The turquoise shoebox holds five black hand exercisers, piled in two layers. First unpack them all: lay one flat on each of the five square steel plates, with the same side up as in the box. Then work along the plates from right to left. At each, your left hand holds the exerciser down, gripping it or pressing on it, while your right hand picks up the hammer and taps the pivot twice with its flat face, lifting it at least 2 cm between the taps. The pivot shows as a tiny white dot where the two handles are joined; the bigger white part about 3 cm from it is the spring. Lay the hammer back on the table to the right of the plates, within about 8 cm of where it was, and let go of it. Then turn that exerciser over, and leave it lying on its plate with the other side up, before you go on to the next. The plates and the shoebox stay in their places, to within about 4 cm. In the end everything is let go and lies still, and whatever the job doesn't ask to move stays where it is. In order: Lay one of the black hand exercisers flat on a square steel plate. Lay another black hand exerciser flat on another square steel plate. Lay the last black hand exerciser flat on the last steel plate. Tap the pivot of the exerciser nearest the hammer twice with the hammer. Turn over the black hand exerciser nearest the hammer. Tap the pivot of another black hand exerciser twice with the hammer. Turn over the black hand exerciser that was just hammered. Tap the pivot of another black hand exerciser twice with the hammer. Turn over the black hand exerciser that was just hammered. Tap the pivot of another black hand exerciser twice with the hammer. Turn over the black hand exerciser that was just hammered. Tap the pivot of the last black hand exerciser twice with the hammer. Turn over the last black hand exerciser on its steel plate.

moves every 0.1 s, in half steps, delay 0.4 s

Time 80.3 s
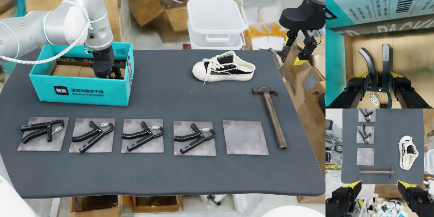C551 R607640421499600501497499600086e636568297 L452709454511599498401511510046e396587348

L496376507
L499376506
L501376504
L519382496
L535386490
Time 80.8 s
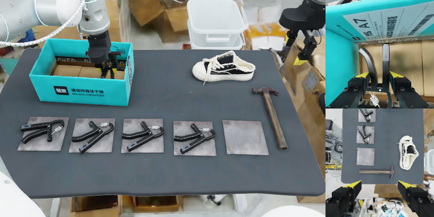C551 R607640421499600501497499600086e636568297 L450690454510599497401510510046e395578345

L530428493
L516466500
L502494498
L499498496
L501498496
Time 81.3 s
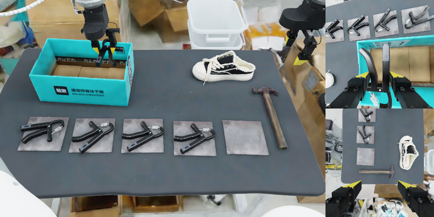C551 R607640421499600501497499600086e636568297 L453665452510599498401511510046e394567341

L500498498
hold
hold
hold
L533502501502506500490e512500509
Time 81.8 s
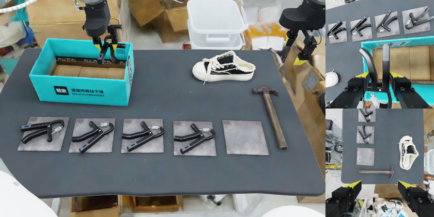C551 R607640421499600501497499600086e636568297 L454663452511599498401511510046e394566341

L622512497503526505490e551504538
L745532478505552507490e606518574
L713530473502542502490e587520561
L776554434500554500490e615536570
L825584396502570502490e654556579
L770568404498554500490e625550562
L792594345491560496490e639574557
L788606320493566496490e653590548
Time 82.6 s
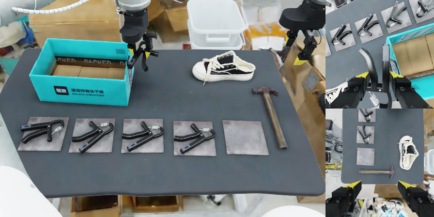C551 R607640421499600501497499600086e636568297 L487667449506600499406506535046e410568351

L726580349491548494490e616574533
L708586320488544491490e608582523
L666572347492540492490e591576513
L639560358492534492490e578570508
L578530411493516494490e540540503
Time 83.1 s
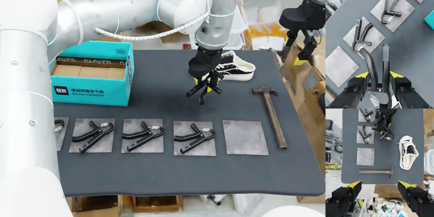C551 R607640421499600501497499600086e636568297 L543685427502600497430504572046e438579363

L528502478
L507496504
L503498503
hold
hold
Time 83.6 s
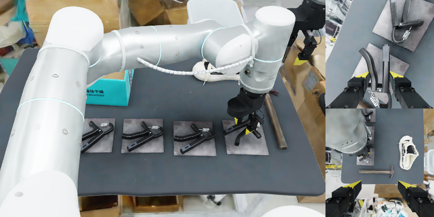C551 R607640421499600501497499600086e636568297 L577701393505599489454512588046e457595366

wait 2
L502512502
L503524503
L502530500
L501534496
L501532496
L499528496
L499520496
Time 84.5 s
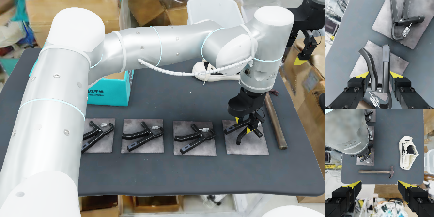C551 R607640421499600501497499600086e636568297 L579702395506599489453512587046e457596366

L501514496
L500510498500502502517
L500506498500502502517
L500502498500500500514
hold
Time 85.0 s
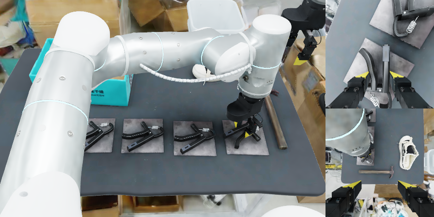C551 R607640421499600501497499600086e636568297 L579708394506599489453512587046e459597366

hold
L498504498
L498502498
L498492498
L498484498
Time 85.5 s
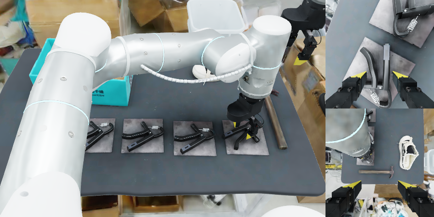C551 R607640421499600501497499600086e636568297 L579708395506599489453512588062e459598366

L502466500
L505448503
L507460504497458503500
L507478504496414507500
L503494503496404509500
L502498500496404509500
